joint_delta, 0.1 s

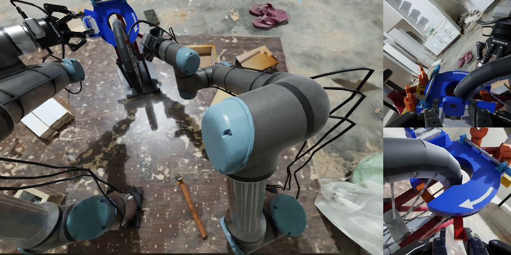R joints 111 -55 96 -199 -71 135, 678 195 273, 71 62 -34, 68 -46 58, 28. L joints 104 -71 107 -191 -147 250, 633 371 378, 69 -69 -24, -59 -34 -73, 45. Camera 82 12 780, 36 -3 -93, -1 -100 2

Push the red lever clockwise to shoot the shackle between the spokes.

R508504503488485526500 L503495492542492538501
